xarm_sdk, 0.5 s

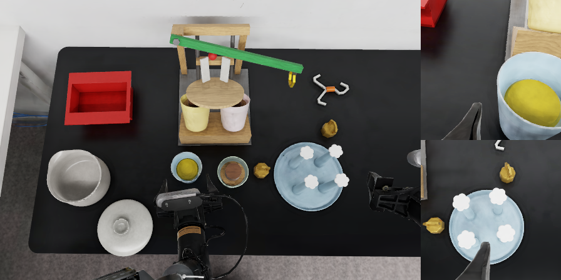R 228 -323 327, 54 -7 -84, -13 -99 0, 85. L 271 44 99, 86 7 -51, 11 -99 5, 93. Camera 149 -6 859, 28 -1 -96, -2 -100 0
right.set_servo_cartesian([227.5, -322.6, 327.0, -180.0, -33.0, -7.2])
right.set_gripper_position(724)
left.set_servo_cartesian([270.7, 43.9, 99.3, 174.8, -59.2, 11.0])
left.set_gripper_position(786)

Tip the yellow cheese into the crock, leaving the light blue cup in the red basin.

right.set_servo_cartesian([227.6, -322.7, 327.1, -180.0, -33.1, -7.1])
left.set_servo_cartesian([265.1, 46.6, 90.5, 180.2, -60.4, 3.7])
left.set_gripper_position(796)
